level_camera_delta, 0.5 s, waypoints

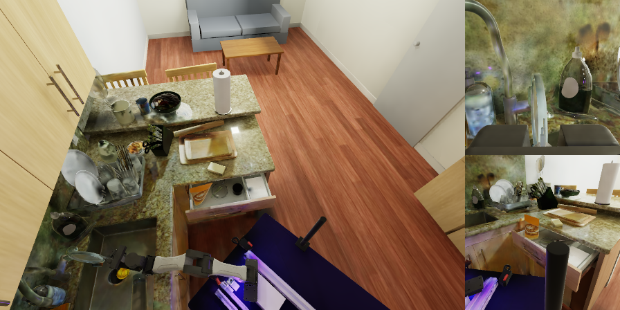R -619 1141 263, -98 -8 18, 18 2 98, 5. Camera 1426, 0 78 62, 100 0 0

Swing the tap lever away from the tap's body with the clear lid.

R496545508500501495495
